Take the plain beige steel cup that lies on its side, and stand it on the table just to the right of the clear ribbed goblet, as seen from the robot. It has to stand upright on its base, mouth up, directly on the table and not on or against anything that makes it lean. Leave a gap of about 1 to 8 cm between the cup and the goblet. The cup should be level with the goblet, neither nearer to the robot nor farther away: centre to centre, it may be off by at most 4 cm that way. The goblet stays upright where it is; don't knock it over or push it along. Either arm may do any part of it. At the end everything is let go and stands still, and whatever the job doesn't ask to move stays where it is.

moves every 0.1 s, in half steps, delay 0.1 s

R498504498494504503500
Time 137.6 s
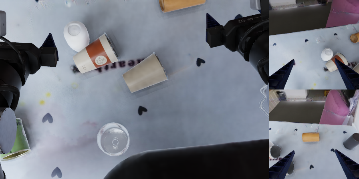C575 R551661334477556580597502526104e572658231 L443664322504558582600500496103e443659215

R498506496487510507500
R495510493481516512500e514492540
R491514491474518515500e521488549
R487516491472516513500
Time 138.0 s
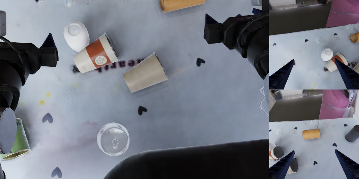C575 R550664332481565573598513514104e572657237 L443664322504558582600500496103e443659215

R483514490474518515500
R483516490474520515500e501486546
R481518490472520515500e511482547
R481518492472518513500
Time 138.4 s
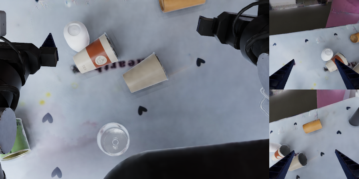C575 R547667330483577562597526495104e574654246 L443664322504558582600500496103e443659215

R477518491472518515500
R481520490472518513500e575458550
R483522490473516511500e554462542
R477522489472516513500
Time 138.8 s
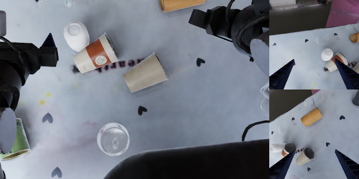C575 R542671327481586548591534476104e582648255 L443664322504558582600500496103e443659215

R477524489472518513500
R475524489472520513500e505480527
R475524489472520515500
R475526491472518515500
